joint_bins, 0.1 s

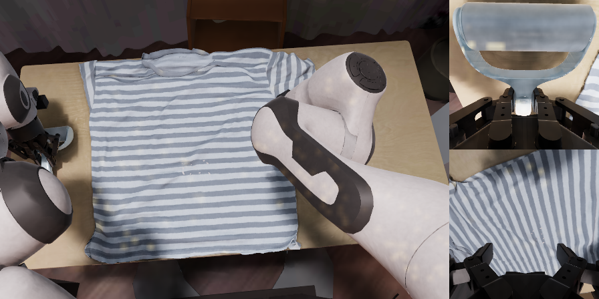R joints 7 -14 4 -148 29 141 54, 448 -78 230, 12 32 -94, -94 34 0, 85. L joints 30 40 -4 -97 13 113 -28, 498 487 47, -41 -3 -91, 2 -100 2, 21. Camera 152 43 1004, 33 -3 -94, -10 -100 0

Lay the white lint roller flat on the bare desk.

128 128 128 128 128 128 128 254 128 129 128 128 128 128 128 0
